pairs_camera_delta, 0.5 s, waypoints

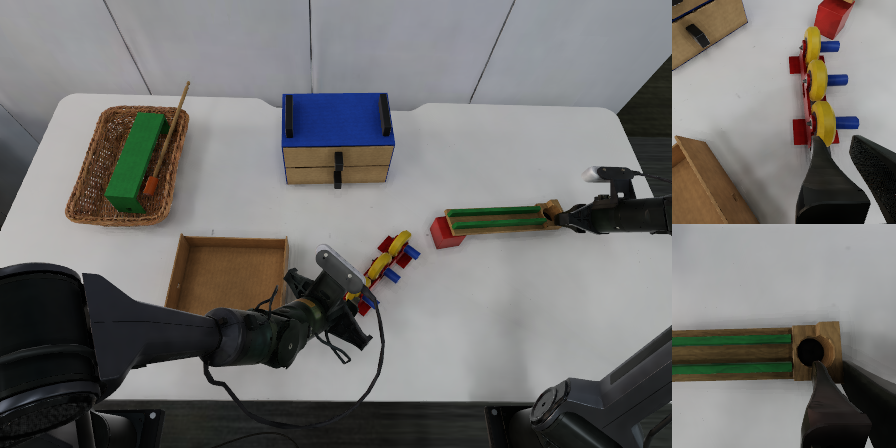R 471 -11 810, -30 4 95, 95 -3 30, 19. L 16 123 671, 43 -7 90, 74 60 -31, 29. Camera 733, 3 -47 -88

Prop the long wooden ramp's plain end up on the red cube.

R: position x=+2 y=+3 z=+4 rotation rx=-0.2 ry=+0.3 rz=-0.6 grip=-19 | L: position x=+0 y=+0 z=+0
